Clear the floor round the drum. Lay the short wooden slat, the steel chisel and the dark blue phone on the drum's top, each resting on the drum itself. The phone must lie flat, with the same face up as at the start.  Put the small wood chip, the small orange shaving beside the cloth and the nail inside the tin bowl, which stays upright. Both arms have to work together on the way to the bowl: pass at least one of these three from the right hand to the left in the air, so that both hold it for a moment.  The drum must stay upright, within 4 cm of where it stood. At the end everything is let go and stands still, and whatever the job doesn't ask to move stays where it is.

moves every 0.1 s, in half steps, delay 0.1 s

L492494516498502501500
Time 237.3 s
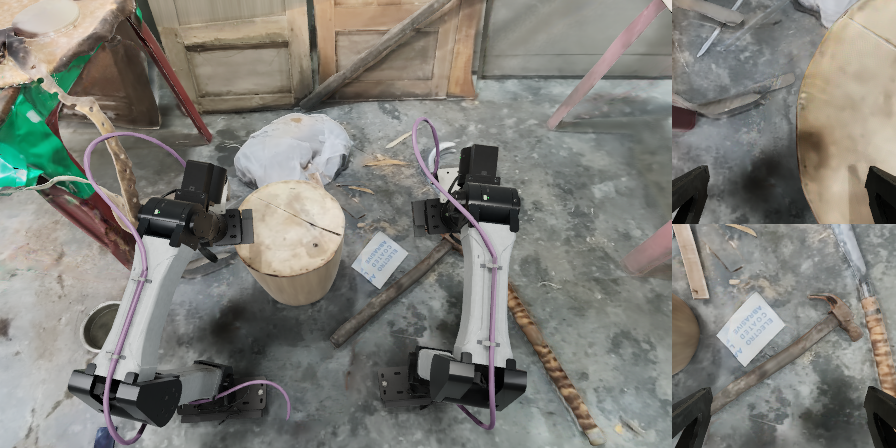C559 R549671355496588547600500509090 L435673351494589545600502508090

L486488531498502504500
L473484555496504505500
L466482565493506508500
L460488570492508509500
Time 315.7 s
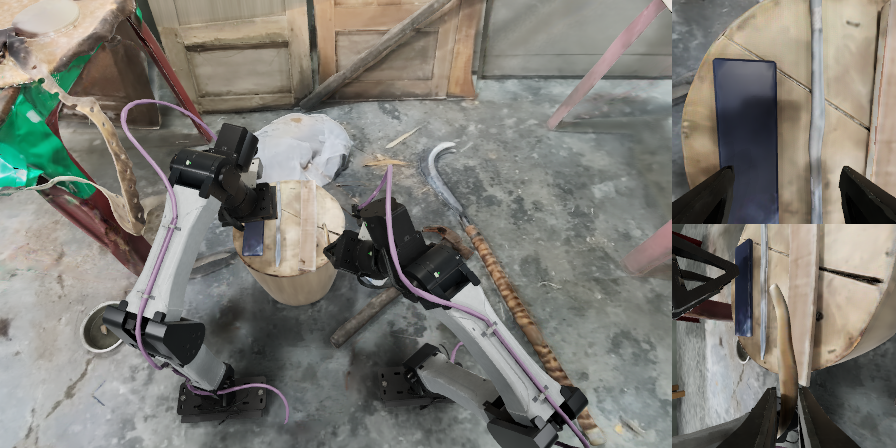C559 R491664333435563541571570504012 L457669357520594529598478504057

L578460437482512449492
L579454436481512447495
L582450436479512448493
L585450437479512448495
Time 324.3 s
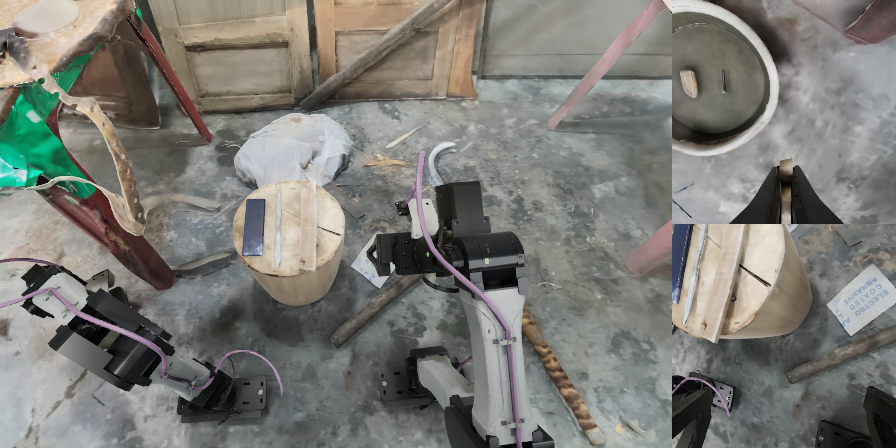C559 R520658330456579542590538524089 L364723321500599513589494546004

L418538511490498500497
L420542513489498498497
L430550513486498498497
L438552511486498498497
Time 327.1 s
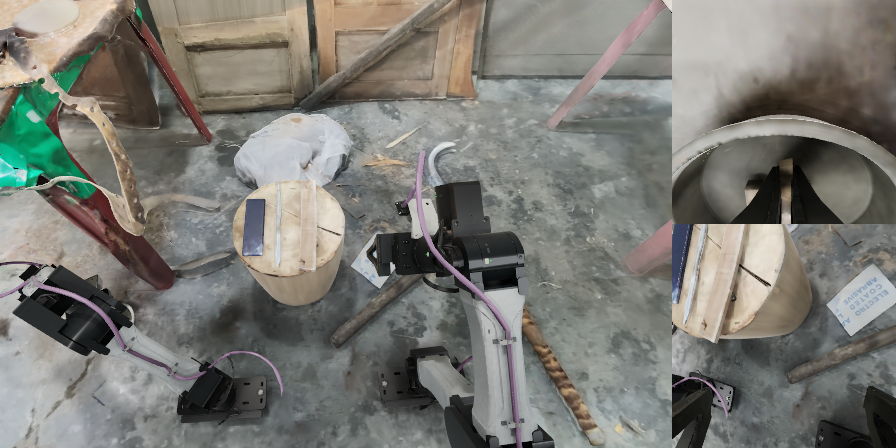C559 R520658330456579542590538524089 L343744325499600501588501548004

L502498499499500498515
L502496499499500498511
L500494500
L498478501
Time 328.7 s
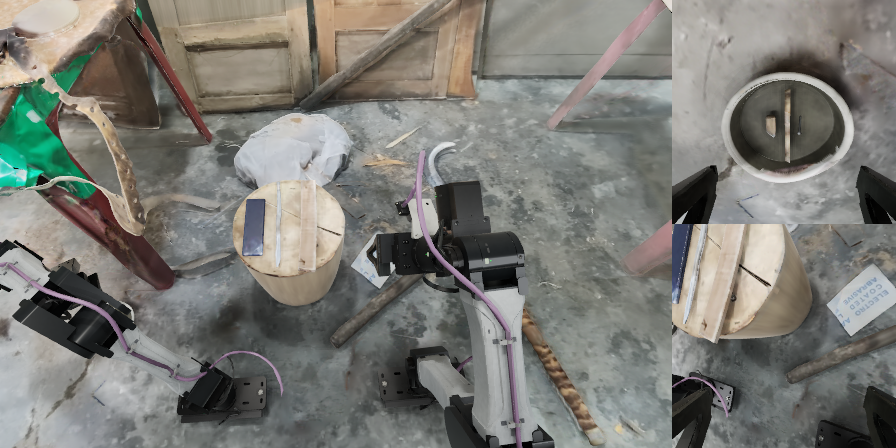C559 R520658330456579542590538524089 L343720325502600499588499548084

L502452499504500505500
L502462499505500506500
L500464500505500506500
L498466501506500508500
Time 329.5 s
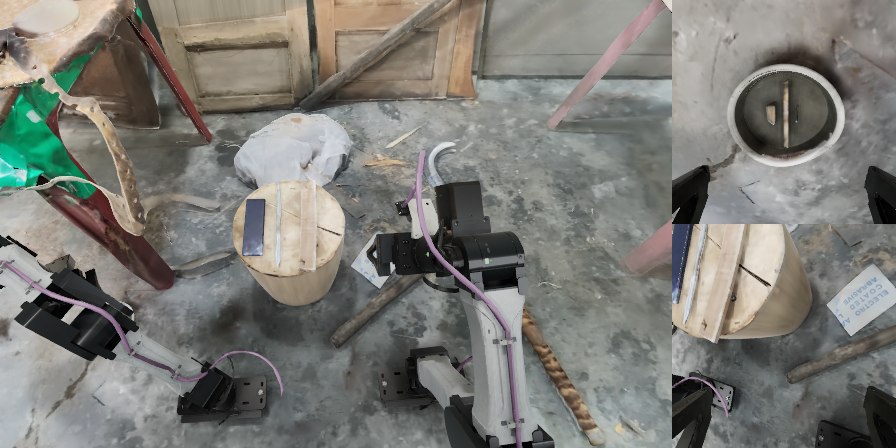C559 R520658330456579542590538524089 L344714325500600500588500548089

hold
L500504500
L500504500
L500504500
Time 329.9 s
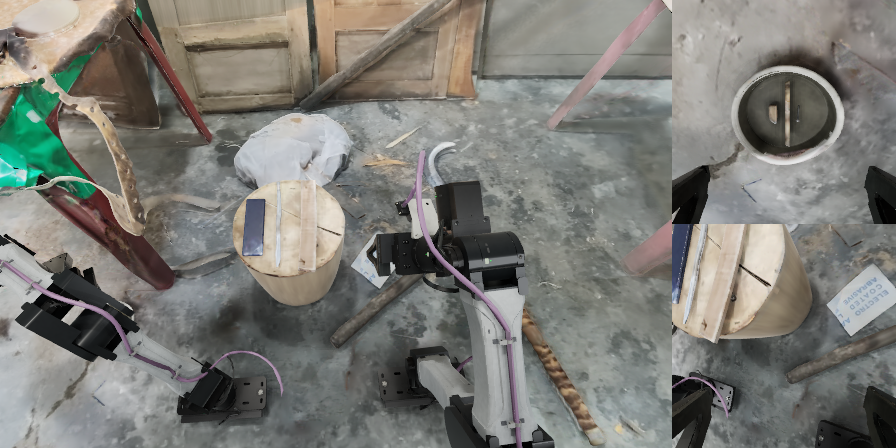C559 R520658330456579542590538524089 L343713325499600500588501548089

L501504502
L500504503
L500504500
L500504500
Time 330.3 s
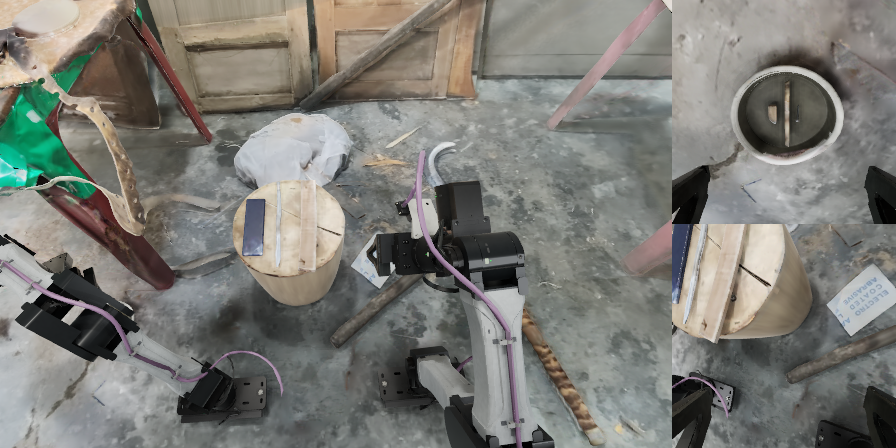C559 R520658330456579542590538524089 L343713325499600501588500548089

L500504500
L500504500
L500504500
L500504500
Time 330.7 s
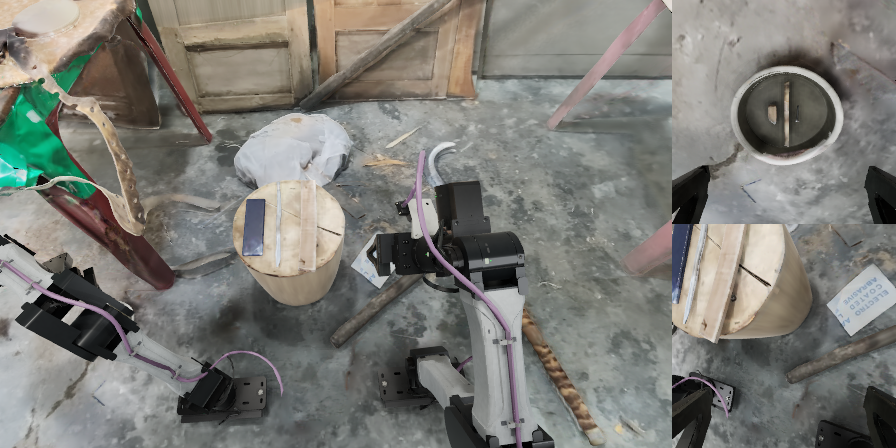C559 R520658330456579542590538524089 L343713325499600501588500548089

L500504500
hold
hold
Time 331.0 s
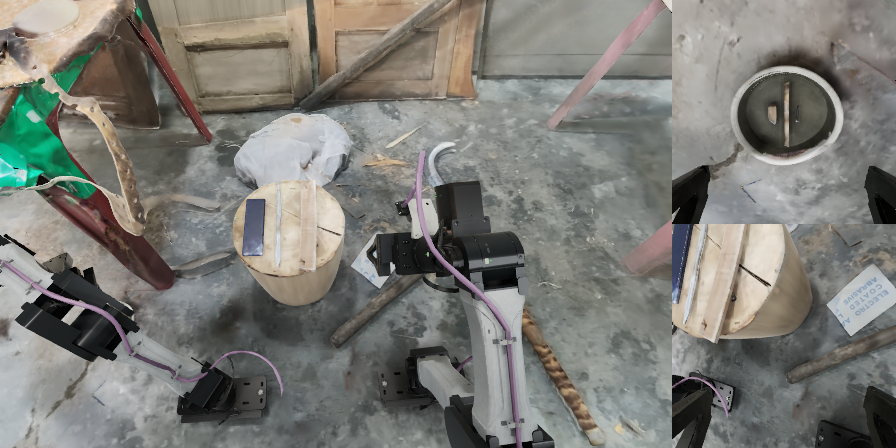C559 R520658330456579542590538524089 L343713325499600501588500548089

L500504500
done
